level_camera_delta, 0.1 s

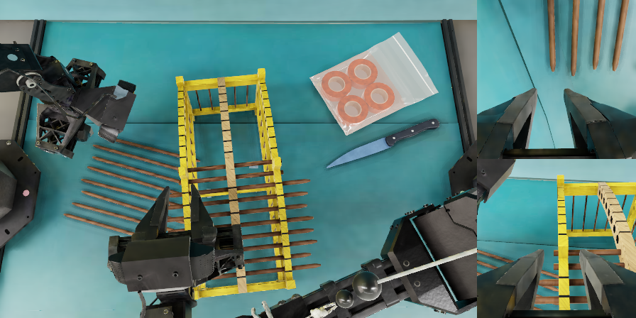R -78 478 101, -8 32 95, 100 -1 9, 27. L -259 619 255, 5 100 3, -27 4 -96, 20. Camera 694, -1 96 29, 100 1 0

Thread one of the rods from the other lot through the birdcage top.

R500498500500500500501 L499535502500500503499
